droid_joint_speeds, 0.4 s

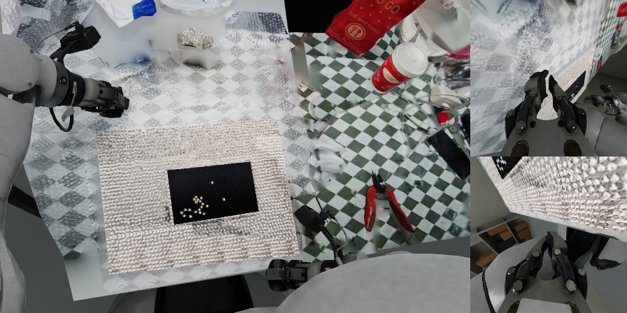R joints -129 -75 78 -128 -42 13 64, 106 -42 52, 8 67 -73, -12 -73 -68, 0. L joints 58 -61 -73 -61 15 -17 -74, 454 230 57, 15 -67 -73, -15 -74 66, 0. Camera 146 207 739, 27 -27 -93, -8 -96 26

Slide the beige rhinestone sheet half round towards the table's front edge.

[-0.05, -0.01, -0.04, 0.05, -0.03, -0.05, -0.08, 1.00, -0.06, 0.05, 0.19, 0.09, -0.12, -0.02, 0.10, 1.00]
